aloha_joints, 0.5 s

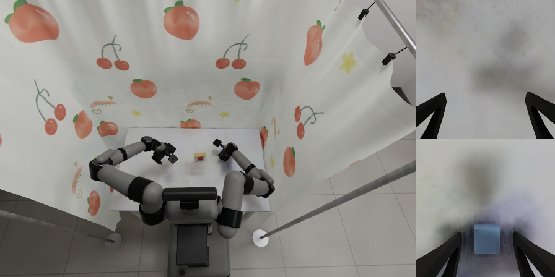R joints -14 42 -34 -108 1 63 -38, 438 -182 18, 16 20 -97, 78 -63 0, 57. L joints -68 56 -87 -100 -13 -6 -58, 369 182 134, -9 -9 -99, -74 68 0, 89. Camera -199 -46 1370, 50 -2 -87, -2 -100 1
[-1.194, 0.976, -1.518, -1.746, -0.222, -0.113, -1.009, 0.99, -0.251, 0.738, -0.587, -1.884, 0.010, 1.096, -0.671, 0.64]

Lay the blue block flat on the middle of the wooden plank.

[-1.194, 0.976, -1.518, -1.746, -0.222, -0.113, -1.009, 1.00, -0.250, 0.738, -0.591, -1.884, 0.006, 1.096, -0.668, 0.20]
